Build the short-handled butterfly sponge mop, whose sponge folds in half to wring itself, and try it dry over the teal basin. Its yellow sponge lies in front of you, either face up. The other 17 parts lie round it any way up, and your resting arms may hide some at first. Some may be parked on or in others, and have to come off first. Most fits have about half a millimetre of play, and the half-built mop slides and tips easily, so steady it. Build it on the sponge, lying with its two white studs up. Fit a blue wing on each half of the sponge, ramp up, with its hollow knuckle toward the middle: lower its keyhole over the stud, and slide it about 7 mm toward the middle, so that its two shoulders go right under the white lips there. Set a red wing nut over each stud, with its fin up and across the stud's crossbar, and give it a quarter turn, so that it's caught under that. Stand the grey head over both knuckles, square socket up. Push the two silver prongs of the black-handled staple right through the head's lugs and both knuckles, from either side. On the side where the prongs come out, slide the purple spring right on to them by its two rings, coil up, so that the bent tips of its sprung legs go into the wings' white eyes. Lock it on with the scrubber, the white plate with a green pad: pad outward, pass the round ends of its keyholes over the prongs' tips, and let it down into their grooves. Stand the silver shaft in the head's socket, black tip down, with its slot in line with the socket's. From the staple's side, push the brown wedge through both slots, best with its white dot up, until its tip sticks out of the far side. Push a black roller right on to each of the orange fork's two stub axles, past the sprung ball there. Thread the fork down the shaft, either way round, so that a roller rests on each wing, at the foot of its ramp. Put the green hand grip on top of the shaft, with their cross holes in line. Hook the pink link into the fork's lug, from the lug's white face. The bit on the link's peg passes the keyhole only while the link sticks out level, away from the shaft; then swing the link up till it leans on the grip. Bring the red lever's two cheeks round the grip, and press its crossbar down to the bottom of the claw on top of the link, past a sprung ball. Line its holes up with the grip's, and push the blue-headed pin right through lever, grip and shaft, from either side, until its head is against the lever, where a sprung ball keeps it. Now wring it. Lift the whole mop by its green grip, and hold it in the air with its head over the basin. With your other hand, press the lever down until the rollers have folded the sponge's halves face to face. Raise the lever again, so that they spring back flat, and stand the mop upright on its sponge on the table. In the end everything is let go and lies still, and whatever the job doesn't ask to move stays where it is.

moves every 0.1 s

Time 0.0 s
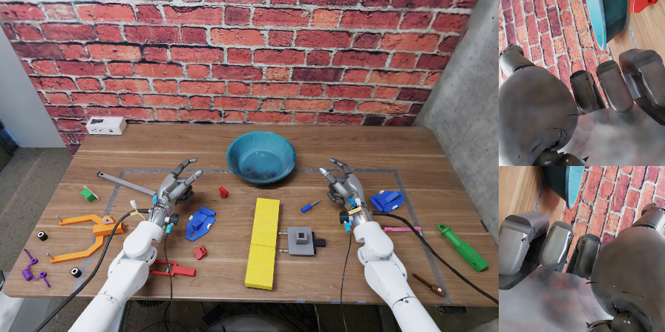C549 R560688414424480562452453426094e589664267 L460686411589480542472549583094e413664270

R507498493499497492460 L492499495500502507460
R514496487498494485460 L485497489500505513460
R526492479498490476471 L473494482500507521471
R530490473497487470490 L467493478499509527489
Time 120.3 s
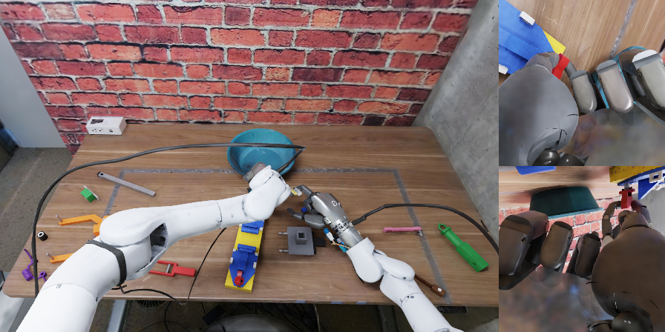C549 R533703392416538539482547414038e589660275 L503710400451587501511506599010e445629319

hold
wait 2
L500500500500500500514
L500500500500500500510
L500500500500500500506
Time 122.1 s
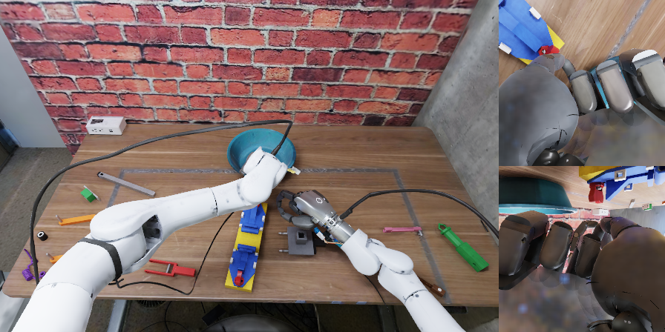C549 R521699385418551528503551414000e595659270 L504700399465593489497511599000e442627320

R454505466505483484500 L493490499490470470500
R457514470504484484500 L493499498489470469500
R461515474504486486500 L493503499489469469500
R469518480504489489500 L492509498489470470500
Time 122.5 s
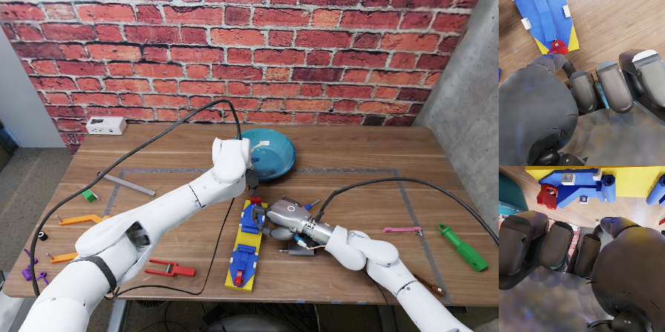C549 R504704373427567514533552421000e595658272 L502698399515594469466534588000e437633316

R473519483503491492500 L492513498490471471500
R484521490501495495500 L493517497491474475500
R494523496500498498500 L494519496492478479500
R500521499 L498517496494485484500
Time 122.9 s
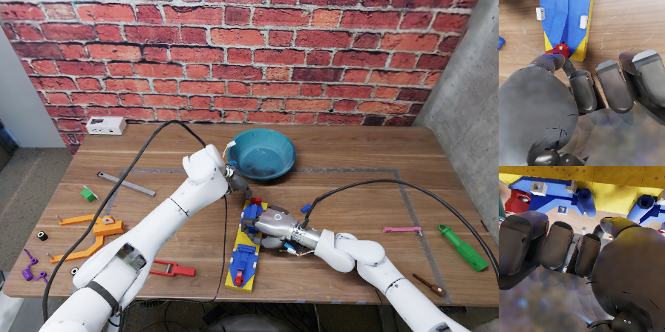C549 R497713369431572510543551425000e592659275 L500705399558576472453560565000e435645308

R500518500 L498514497495488487500
R499510500 L499508499497494493500
R500504500 L499503499499498498500
hold
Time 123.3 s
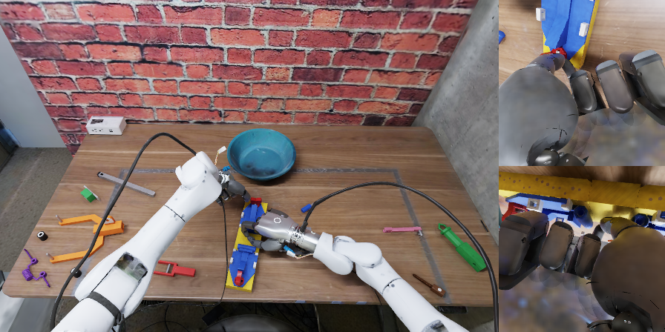C549 R497716369431572509543550425000e590659277 L499708398566571474453565560000e435648305

L501498500
hold
hold
R500502499
R500505499
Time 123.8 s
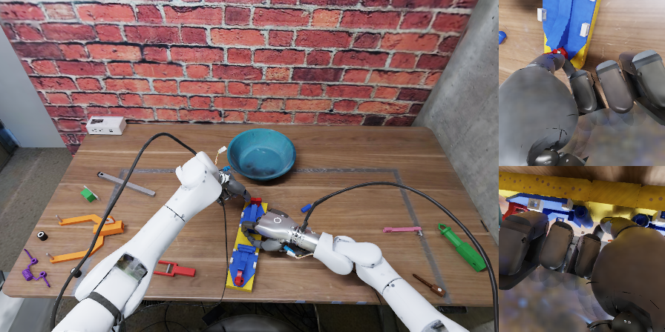C549 R497716369431572510543551425000e590659277 L499708398566570474454565560000e435648305

R500506499
R499505500
R499505499
R500505498
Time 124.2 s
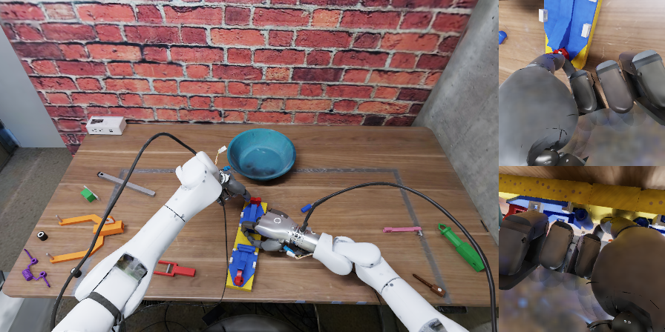C549 R497717369431572510542551425000e589659277 L499707398566570474454565560000e435648305

R500505498
R500506498
R500506498
R501507498
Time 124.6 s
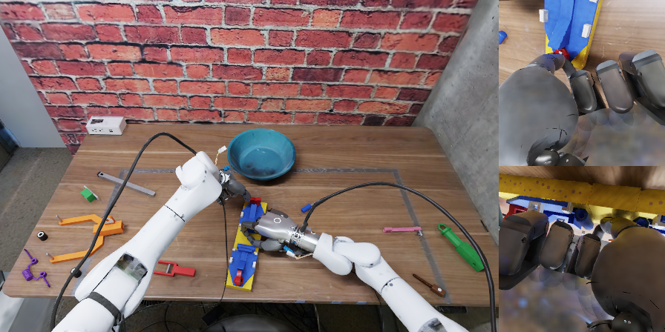C549 R497717369431571510542551425000e589659278 L499707398566570474454565560000e435648305

R501507498
R501507497
R501507497
R501507497
R501508497
R501508497
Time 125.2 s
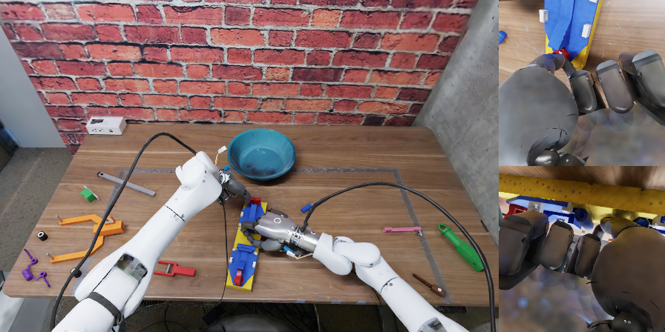C549 R497717369430571510542552425000e589659278 L499707398566570474454565560000e435648305

R501508497
R501508497
R501508497 L500507501
R501508497 L499514502
R501508497 L500516500
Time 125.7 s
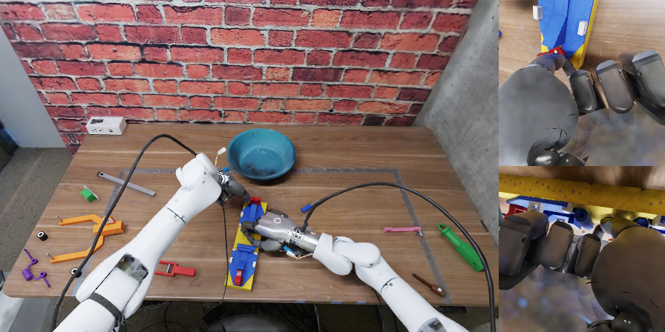C549 R497717369430571510542552425000e589659278 L499710399566571475453565560000e436649304

R501508497 L501514499
R501508497 L505509500
R501508497 L508505500
R501508497 L506502503
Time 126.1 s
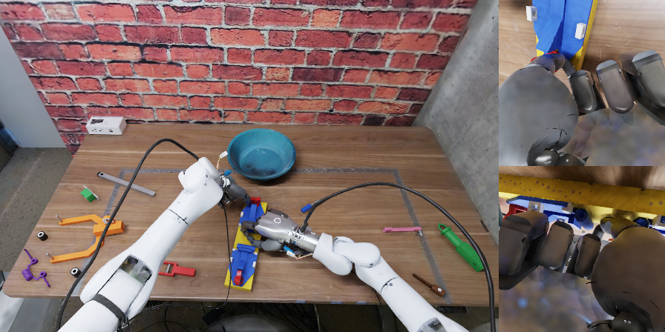C549 R497717369430571510542552425000e589659278 L500714399566571474453565560000e438649304

R501508497 L502500508
R501508497 L500499512
R501508497 L501497512
R501508497 L503497511
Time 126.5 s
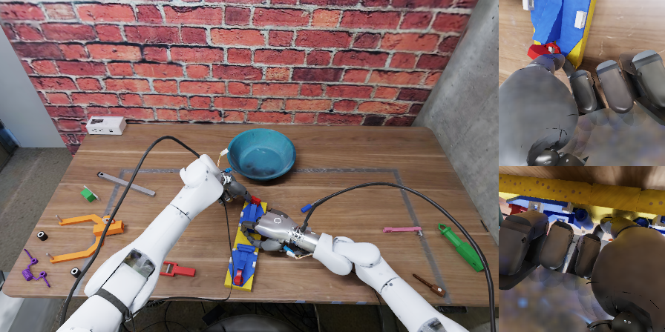C549 R497717369430571510542552425000e589659278 L500714402566571474453565560000e440647306

R501508497 L505497511
R501508497 L507497510
R501508497 L509497509
R501508497 L507497506
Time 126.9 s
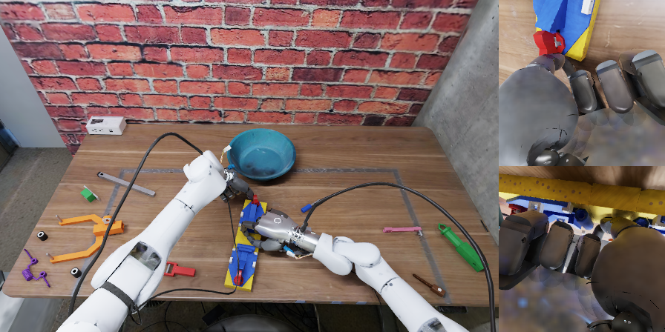C549 R497717369430571510542552425000e589659278 L502714405566571474453565560000e443645309

R501508497 L504497503
R501508497 L501494501
R501508497 L500491501
R501508497 L499486502
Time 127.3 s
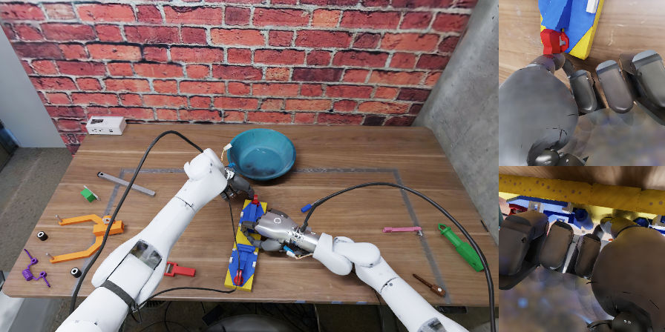C549 R497717369430571510542552425000e589659278 L502713406566570474453566559000e443644309

R501508497 L497483502
R501508497 L498488503
R501508497 L500494502
R501508497 L501498501
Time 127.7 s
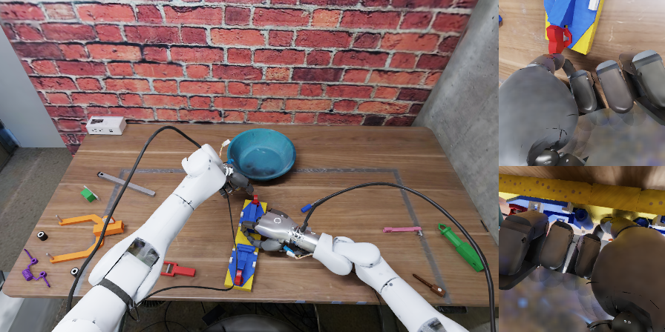C549 R497717369430571510542552425000e589659278 L502709406566570474453565560000e442643310

R501508497
R501508497
R501508497
R501508497
R501508497
R501508497
R501507497
R501502497
R501497497500499498500
R502491496
R502486497500500499500
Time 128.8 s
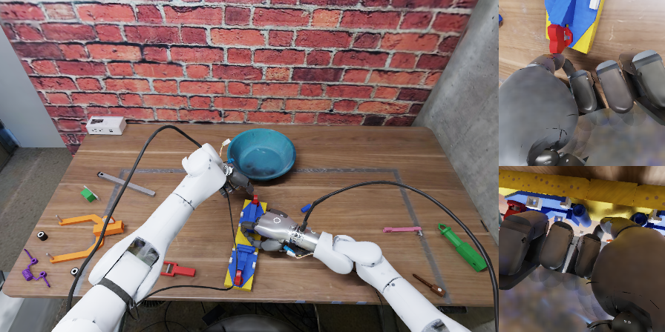C549 R497715368432573509544550426000e591659276 L502708406566570474454565560000e442643310

R505483498499501499540
R507483497499501499540
R515487495498502499528
R520490492497504499506
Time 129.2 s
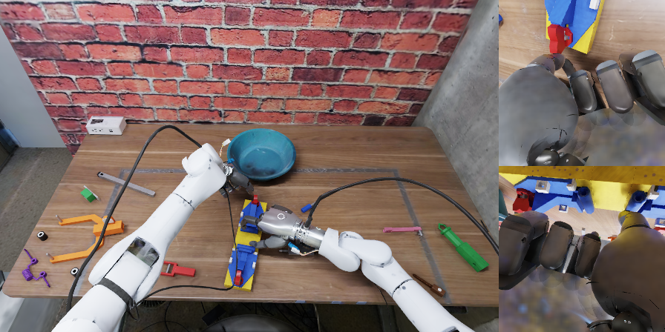C549 R501709367433574509543548424039e596658272 L502708406566570474454565560000e442643310

R526493491497505498500
R526493490496505498500
R529493492495506498500 L500486496
R530492492495506498500 L500472493501501500500
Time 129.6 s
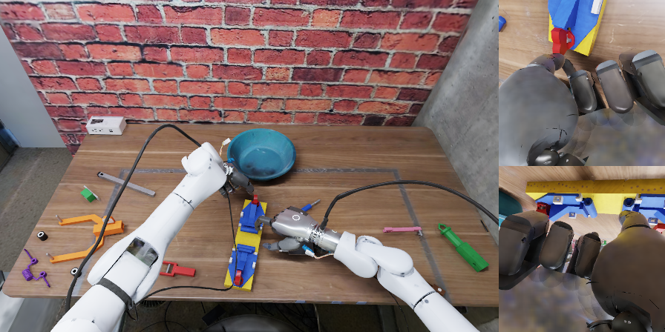C549 R511706363436576509538542418040e604655263 L502705405566570474454566559000e440644309

R532493492495506498500 L505468493515509503540
R533494493494507497500 L510473492526517506540
R534496494493508497500 L524490475528520504535
R534495494493508497500 L532502465527520501514e477540449
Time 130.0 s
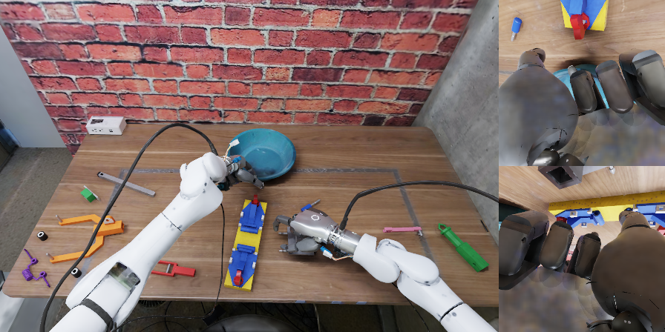C549 R524703361439579509531533411040e611649256 L508694402558580488467537587044e430652299

R535497495493508497500 L538509455523519497507
R536498496493509497500 L538512451519517494500
R537500498492510496500 L536513449516514493500
R537502499491510496500 L534514448513512492500
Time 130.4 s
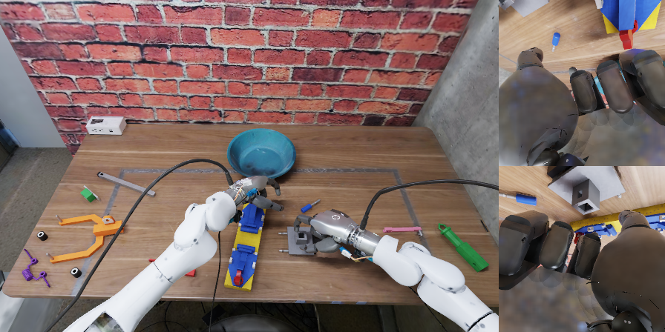C549 R539703360444582507519522404040e617643249 L523695385563577497491511599047e424663281

R537504502490511496500 L530516451510511492500
R538507505489512496500 L525517455508509493500
R533509508490511496500 L517515466505506495500
R528510511491511496500 L512514473503504496500
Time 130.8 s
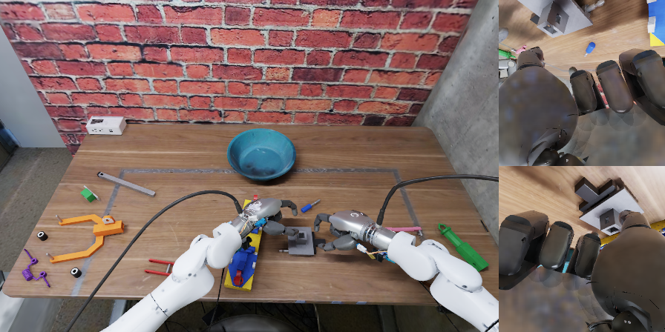C549 R553706362449586503504506400040e620639247 L533699370570571498503500600047e421667270

R519510511493509497500 L505509487502502498500
R512508513495506498500 L500507494
R504505507497503499500 L498503499
R501502503 L499501499
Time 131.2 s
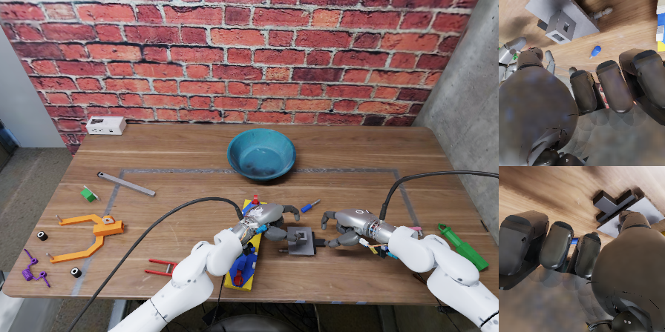C549 R558709366452588502497500400040e619640249 L534701367571570498504499600047e421668268

hold
hold
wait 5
R501508500500500501500 L500509500
R501517500 L502518500
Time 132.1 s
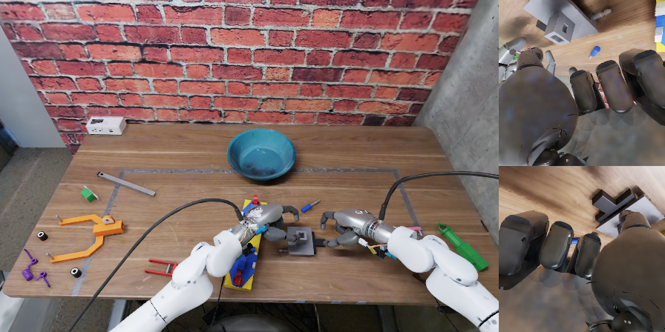C549 R557710366451587502497501400040e619640250 L533701368571570498504499600047e421668268

R502522500500500502500 L503524499
R501519500 L505521499
R503515501 L504515500
R500511501 L505511500
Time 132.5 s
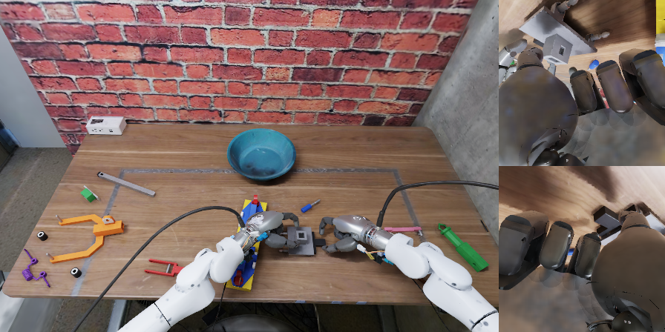C549 R558718366450586502497500400040e617644250 L534710367571570498504499600047e423668268

R498509501 L507507501
R497508500 L507506501
R498507500 L506504501
R498506500 L506504501
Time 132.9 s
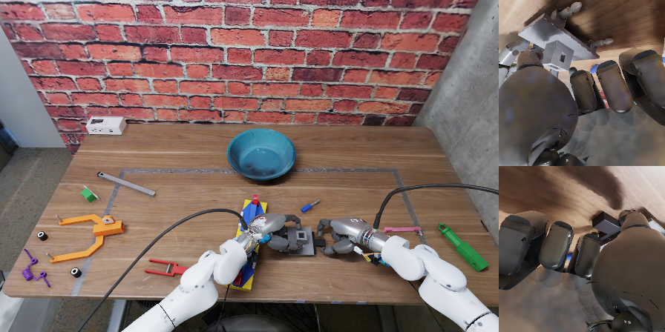C549 R556720366450586502497500400040e615645251 L536713367571571498503500600047e425669269

R497506500 L506504501
R498505500 L505503501
R500504501 L504502501
R501503501 L503501501
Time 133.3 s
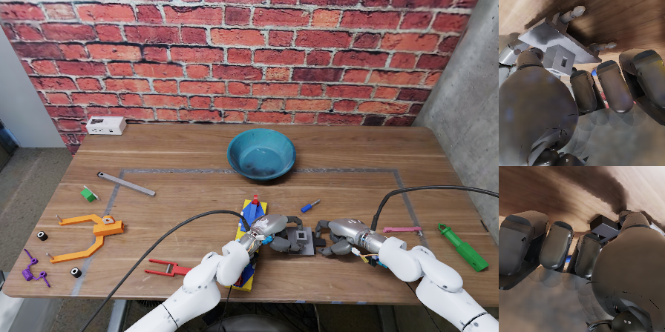C549 R555722366449586502497500400040e615646251 L538714367571571498504500600047e426669269

L503500501
L501499501
R501501500499501501460 L501498501500500500460
R501501500499501501460 L501499501500500500460
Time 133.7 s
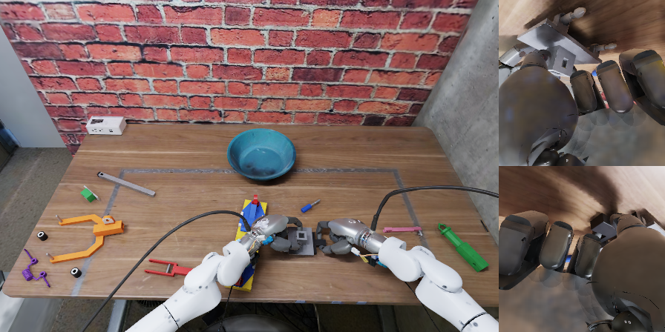C549 R555722366449586502497500400019e614647251 L538715367571571498504500600028e426669269

R501501500500500500484 L501499501500500500475
R501501500500500500484 L501499501500500500475
R501501500500500500484 L501499501500500500475
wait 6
R503501499
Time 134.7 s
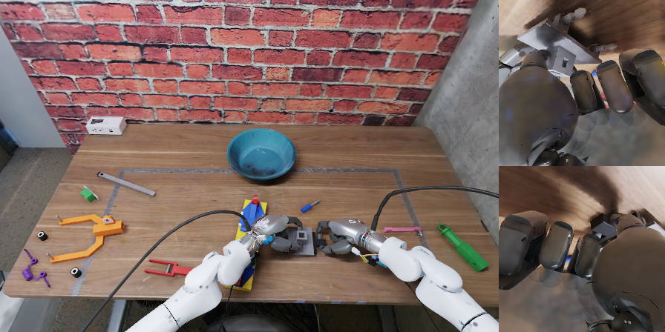C549 R555722366449586502497500400019e614647251 L538715367571571498503500600028e427669269

R505500499
R509500499
R513500499
R520501500 L499499501
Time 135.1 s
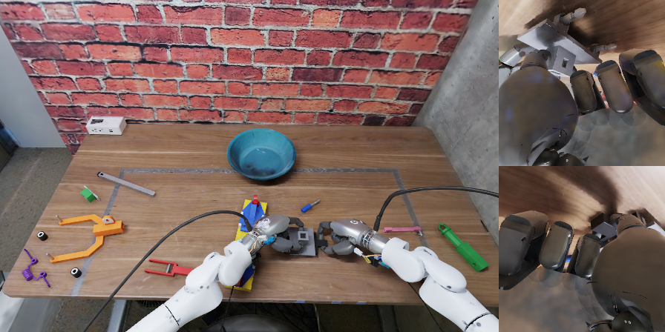C549 R556722366447585501498500400019e615646251 L539714366571570497504500600028e427669269

R526501500 L497500502
R534502502 L496501503
R535501502 L496500503
R531501500 L499499502
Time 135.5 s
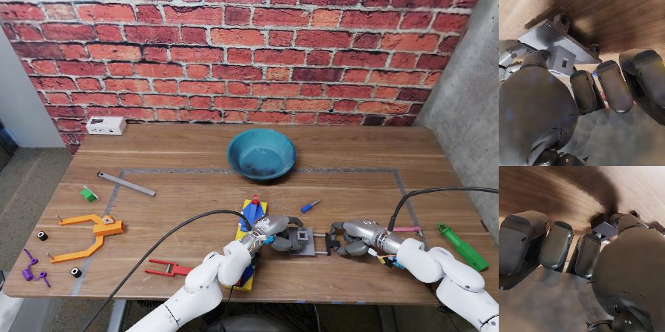C549 R567722365448586502497500400020e617643251 L539714367571571497504500600028e427669269

R530501500 L499499501
R529501500
R529500500
R528500500
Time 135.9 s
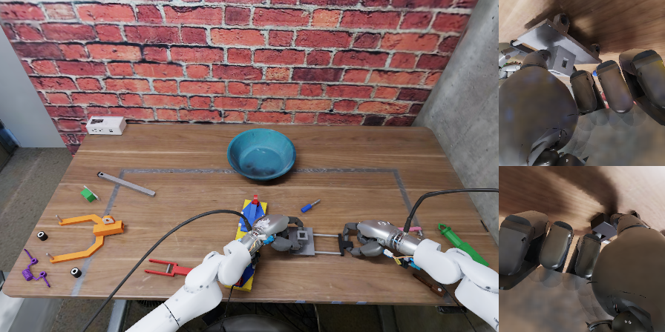C549 R577722365448585502497500400020e618641252 L539714367571571497504500600028e427669269

R527500500
R521499501
R517498501
R510498501
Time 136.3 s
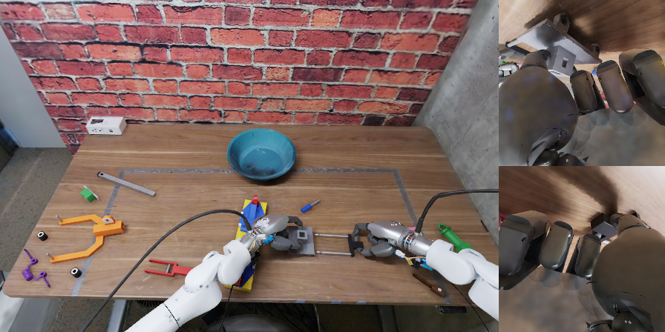C549 R584722364448586502497500400020e619639253 L538714367571571498504500600028e427669269

R505499501
R502499501
R501498501
R501498501
R501498501
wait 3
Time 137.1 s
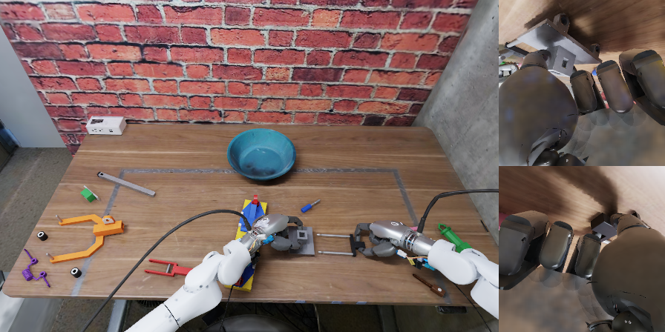C549 R585722364449586502497500400020e619639253 L538714367571571498504500600028e427669269

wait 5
L500496500
L500491500
L500486500
L500484501
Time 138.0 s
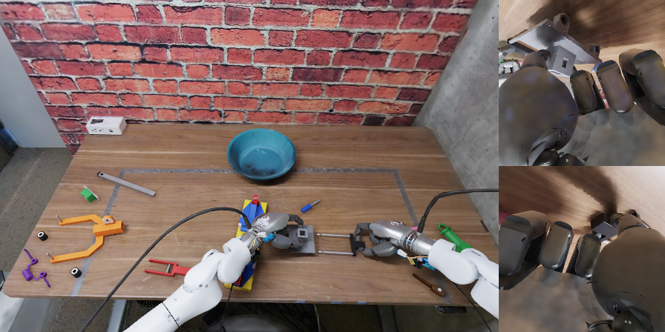C549 R585722364449586502496500400020e619639253 L538711367571571498503500600028e426669269

L497483501
L494483500
L486487500500501501490
L480491500500502502490
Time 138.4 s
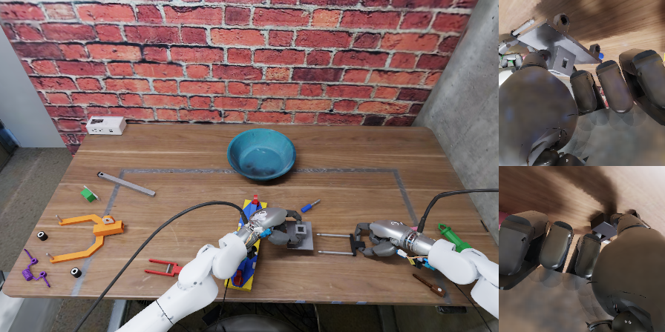C549 R585722364449586502496500400019e619639253 L536705367571571497504500600028e423668269

R499485500 L473493501501503504490
R499470500 L469492501501503504490
R475469500500502499490 L463490501501503504490
R451478498500503498490 L458489501501504505490
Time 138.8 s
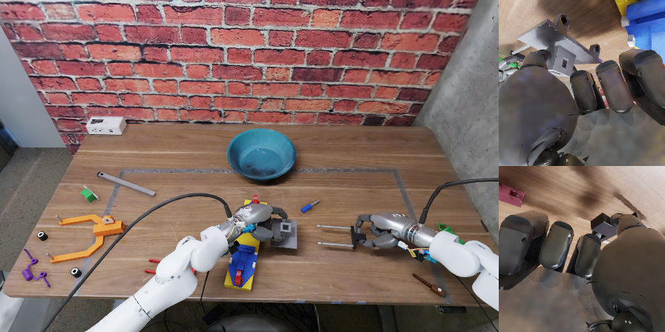C549 R580712366450587504493500400019e622634249 L523702367566575494509500600028e413664269

R430492487499502500490 L453489501501505506490
R429501484500504500490 L449488501502505506490
R437508482500504500490e488524486 L450491502502504506490
R443511481500503501490 L454495501501503506490
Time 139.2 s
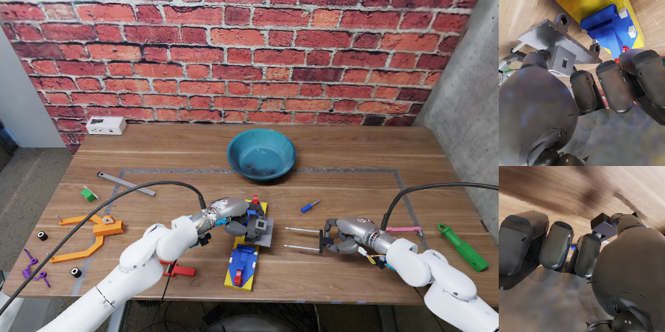C549 R556712362452587507487500401019e620639244 L504698367560580491516499599028e401657268

R460513485 L473508501501502504490
R470512487501501502490 L489519501
R486507494 L498517499
R493503497 L500508498
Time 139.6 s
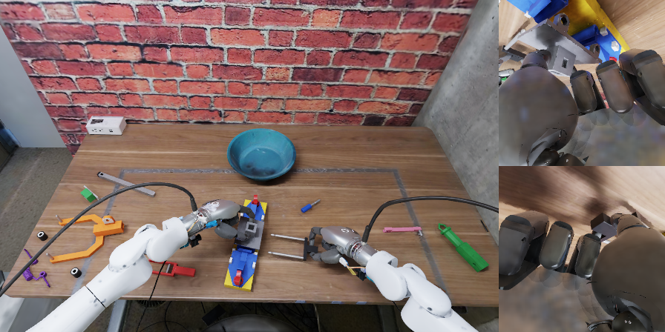C549 R547716358450586508485501401019e616645242 L499702367558581491517498598028e398655268

R499501500
R499501500
hold
L501502500
L501504499
L500506499
L499506499
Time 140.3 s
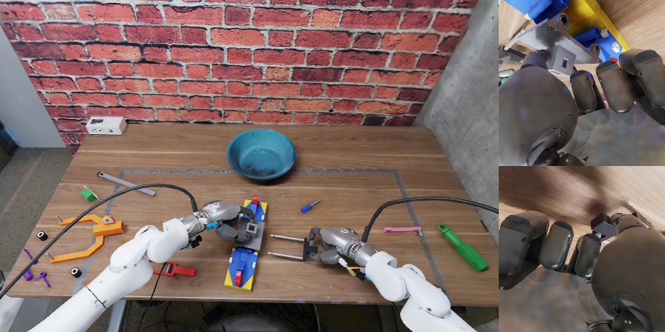C549 R546716358450586508485501401019e616645242 L500703367558581491517498598028e398655267

L499506500
L500505500
L500505500
L500504500
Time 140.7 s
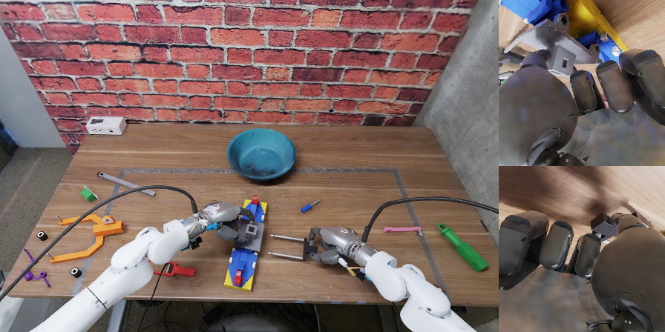C549 R546716358450586508485501401019e616645242 L500705367558581491517498598028e399656267

L499503500
L498502500
L497501501
L496501501
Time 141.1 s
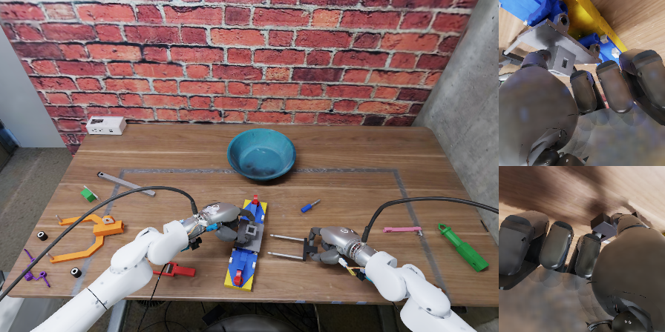C549 R546716358450586508485501401019e616645242 L499706367558581491518498598028e399656267

L496501501
L496500501
L496501501499500497490
L495502501499500494490
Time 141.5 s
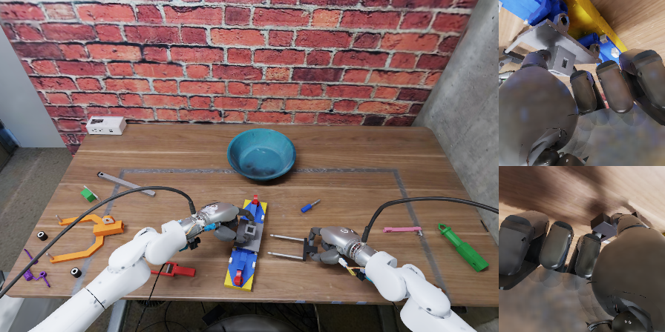C549 R546716358450586508485501401019e616645242 L499705367560579490518498598028e398655267

L494504502499499495490
L495504502498499496490
L496502501498500495490
L496502502499500495490
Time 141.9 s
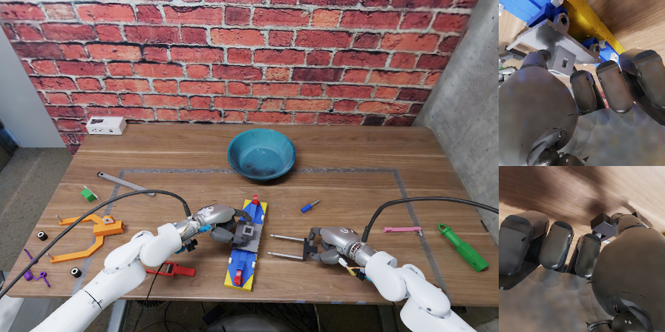C549 R546716358450586508485501401019e616645242 L497707367566575489518499598028e399656267

L496503503499499495490
L496504502499499494490
L498504502500500496490
L499505501
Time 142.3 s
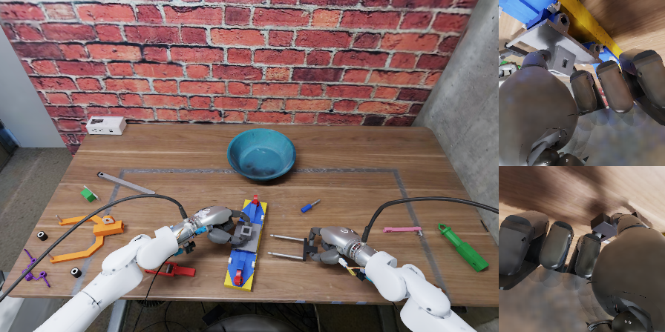C549 R546716358450586508485501401019e616645242 L496708367570570488517499598028e400657267

L501502501
L502501501
L502501501
L502502501
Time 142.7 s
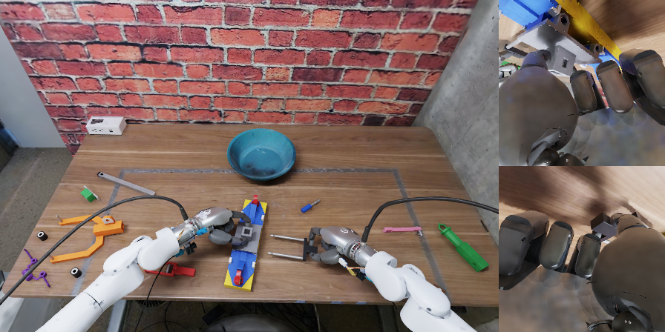C549 R546716358450586508485501401019e616645242 L497709367570570489517499598028e400657267

L501502501
L501502501
L500502502
L500503501
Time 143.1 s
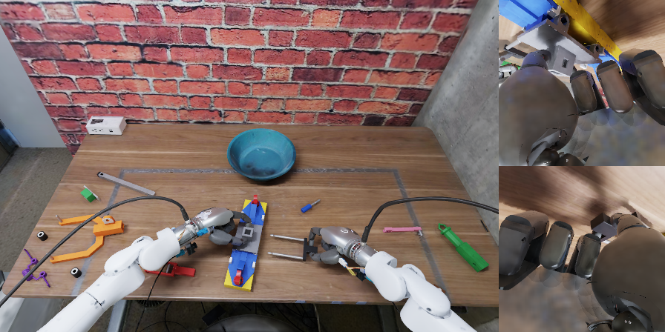C549 R546716358450586508485501401019e616645242 L497709367570570489518498598028e401657267

L499503501
L499503501
L499503501
L499503500
L499503500
L499503500
L499503500
L499502500
L499502500
L499502500
L500501501
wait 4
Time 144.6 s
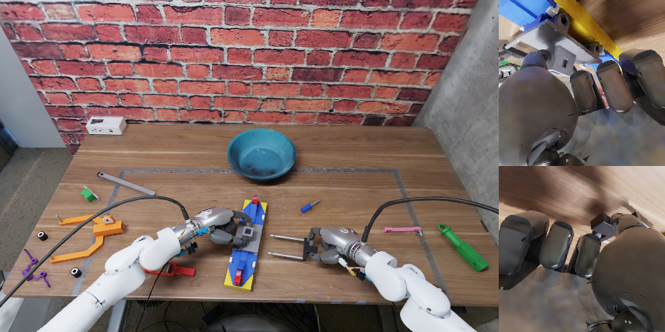C549 R546716358450586508485501401019e616645242 L497709368570570489518498598028e401657268

hold
R497500501
R493500502500501500490
R495500501
R493499500
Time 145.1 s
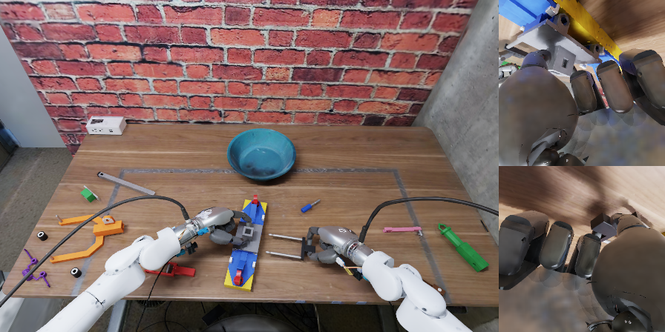C549 R545716359450586509484501401019e615646242 L497709368570570489518498598028e401657268

R493499501
R493499500
R494499501500501499490
R493500501
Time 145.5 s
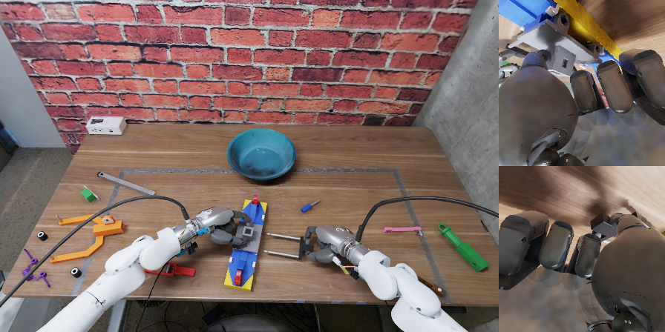C549 R543717359451587509483501401019e614647243 L497709368570570489518498598028e401657268

R492499500
R496499500
hold
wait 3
R499499499
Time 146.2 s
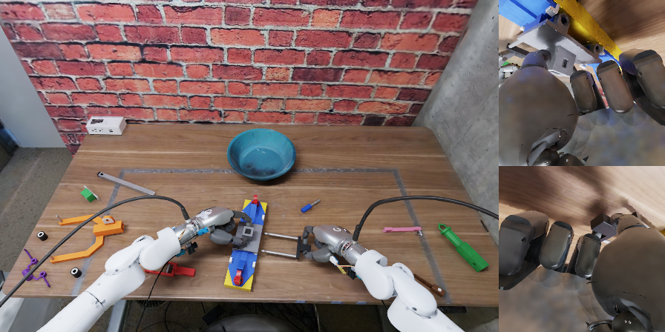C549 R541716359451587509483501401019e614648243 L497709368570570489518498598028e401657268

R498498499
R497499499
R497500500
R496500500
